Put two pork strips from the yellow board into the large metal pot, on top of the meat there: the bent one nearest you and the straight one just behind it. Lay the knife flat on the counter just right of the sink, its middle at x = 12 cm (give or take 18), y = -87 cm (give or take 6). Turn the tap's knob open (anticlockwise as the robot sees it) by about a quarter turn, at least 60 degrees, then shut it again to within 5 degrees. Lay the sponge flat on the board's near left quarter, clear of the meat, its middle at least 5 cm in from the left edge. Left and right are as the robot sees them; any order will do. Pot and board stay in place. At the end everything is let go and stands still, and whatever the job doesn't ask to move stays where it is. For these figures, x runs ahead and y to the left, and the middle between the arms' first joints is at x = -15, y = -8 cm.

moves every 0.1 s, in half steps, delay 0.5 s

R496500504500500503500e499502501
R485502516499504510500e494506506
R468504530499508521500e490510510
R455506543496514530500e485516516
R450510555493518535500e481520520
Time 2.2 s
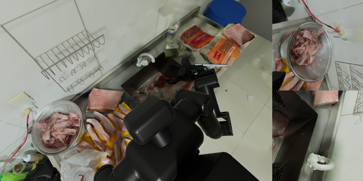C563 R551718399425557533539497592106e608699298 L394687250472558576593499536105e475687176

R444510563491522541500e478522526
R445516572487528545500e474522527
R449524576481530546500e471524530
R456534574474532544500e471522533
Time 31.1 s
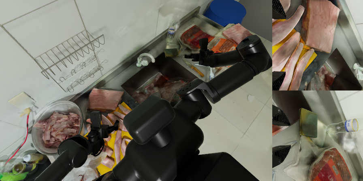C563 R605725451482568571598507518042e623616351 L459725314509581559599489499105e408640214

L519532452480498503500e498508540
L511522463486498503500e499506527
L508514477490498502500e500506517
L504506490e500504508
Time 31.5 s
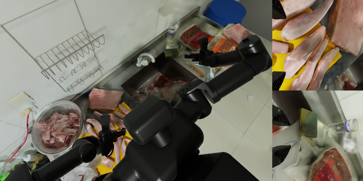C563 R605725451482568571598507518042e623616351 L466738302504592540599492508105e405641228

hold
hold
hold
hold
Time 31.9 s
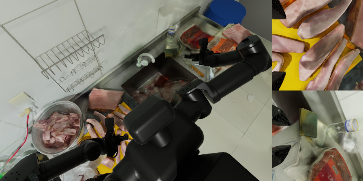C563 R605725451482568571598507518042e623616351 L469743294502595530599495510105e405642234

L499512501500500500460
L499524507500500500460
L500528506500500500460
L501528504500500500466
L501530504499500499483
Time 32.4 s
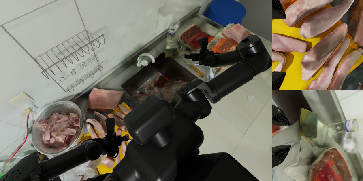C563 R605725451482568571598507518042e623616351 L469743294502596529599495511105e405643235

L501532504499500499493
L500530506
L501520501
L500518503
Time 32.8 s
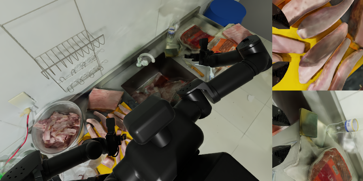C563 R605725451482568571598507518042e623616351 L469747296501595530599495511063e405645238

L501522504
L501516501499500501460
L499508499499498501460
L500502500500498500460
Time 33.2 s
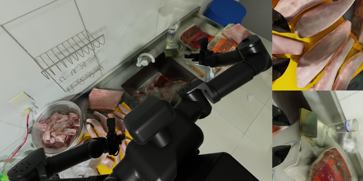C563 R605725451482568571598507518042e623616351 L469753297502595530599495511056e405648240

L500502500500500500461
L500502500500500500462
L500500500500500500462
L501476499
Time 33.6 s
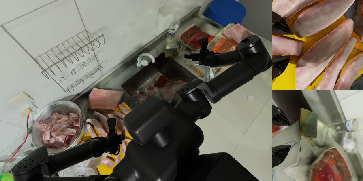C563 R605725451482568571598507518042e623616351 L469755297501596529599495511039e405650242

L500452500
L501416504
L500394506
L489384511503500500490
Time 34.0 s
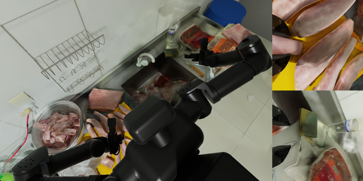C563 R605725451482568571598507518042e623616351 L469755298501596529599495511039e405649242

L475384515504498501490
L442400522506490503490
L420416525504486501490
L404424530504482501490
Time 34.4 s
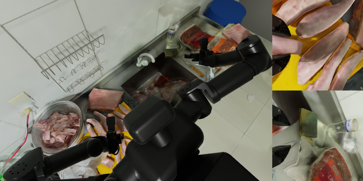C563 R605725451482568571598507518042e623616351 L469742296501596528599495512038e405642237

L401424530504482504490
L401426527503482503490
L401426527503482503490
L403426528504482501490
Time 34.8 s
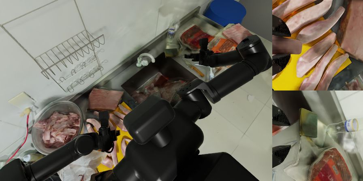C563 R605725451482568571598507518042e623616351 L460723298501596527598494518038e406630226

L403426526503482503490
L404426524503482503490
L404426524503482503490
L404428524501482501490
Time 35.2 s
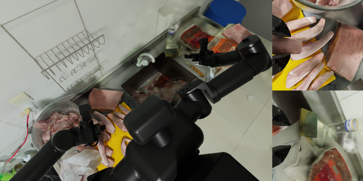C563 R605725451482568571598507518042e623616351 L441709302497596528595495530038e409625216

L406428523501482501490
L404426521501482501490
L404426521501482501490
L441454515501488501490
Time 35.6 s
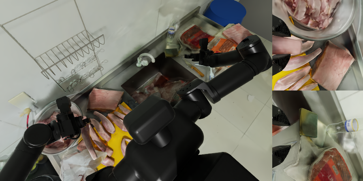C563 R605725451482568571598507518042e623616351 L423695307493596528591495541038e411620214

L480482506
hold
hold
hold
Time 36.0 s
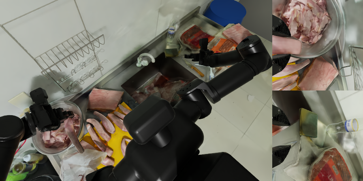C563 R605725451482568571598507518042e623616351 L404681311490596527585495552038e411616217

L489514506499498499490e499498510
L454552522496488496490e495496537
L407596533494476494490e491496569
L372626529491472497490e489500592
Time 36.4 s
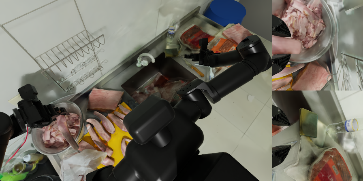C563 R605725451482568571598507518042e623616351 L401679311489596527584495554038e411614221

L356628514489476506490e493508599
L367604502490482510490e496514588
L412566496493490510490e498512557
L460528495497496506490e500506523
L493506499
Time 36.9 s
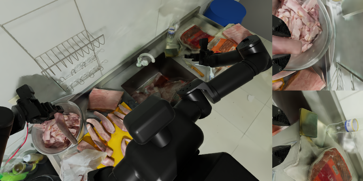C563 R605725451482568571598507518042e623616351 L386695318489596524577493564038e410613230

hold
hold
hold
hold
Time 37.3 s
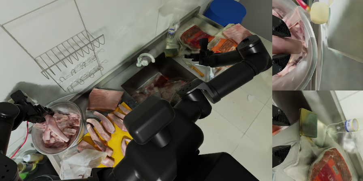C563 R605725451482568571598507518042e623616351 L368709318482597518572501570038e410615243

L497512500
L497524500
L501530499
L501532499
L501532499
L503534497
L504532499
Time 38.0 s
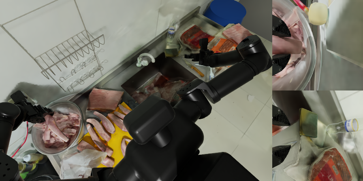C563 R605725451482568571598507518042e623616351 L367711319481596519572501570038e409615243

L504530499
L501528499
L501518499499498499515
L503510497499498499515
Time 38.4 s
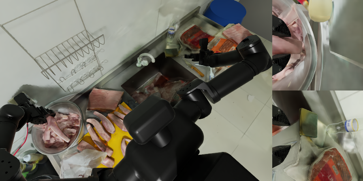C563 R605725451482568571598507518042e623616351 L366716319481596519572501570038e409618244

L503506497499500499514
L503504497499500501507
L503504497
L504504499
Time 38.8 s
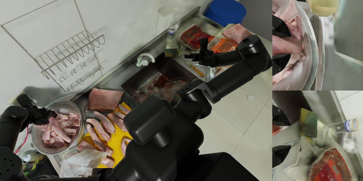C563 R605725451482568571598507518042e623616351 L366721319481596519571500570038e408620245

hold
hold
L501478499
L501454499
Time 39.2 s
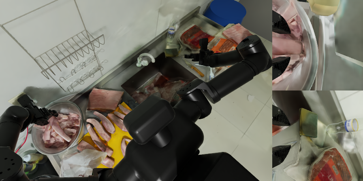C563 R605725451482568571598507518042e623616351 L367721319481596518571501570052e408620245

L517426505506502503512
L537414508510502507512
L567418512516504512509
L584426514520506517500
L598434514520506517500
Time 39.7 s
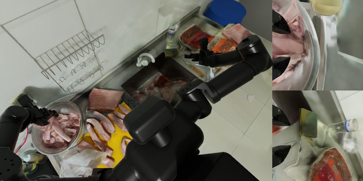C563 R605725451482568571598507518042e623616351 L367718318481597517571501570052e409618242

L598432514520506517500
L598434514520508517500
L595434511521506518500
L595434511521506518500
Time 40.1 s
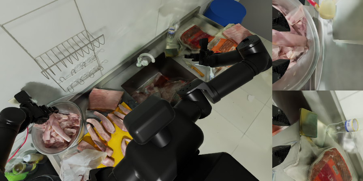C563 R605725451482568571598507518042e623616351 L375704319475594524571501570062e410613232

L596434513520506517500
L595434511519506518500
L595434511519506518500
L596436510520506517500
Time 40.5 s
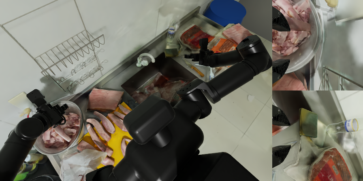C563 R605725451482568571598507518042e623616351 L396690321463584539573501568063e412613217

L596436510520508519500
L559462505511506511500
L523488502504504504500
hold
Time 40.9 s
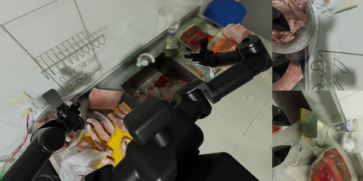C563 R605725451482568571598507518042e623616351 L414677323454573551575500566063e414613213

hold
hold
hold
L501504499e499500501
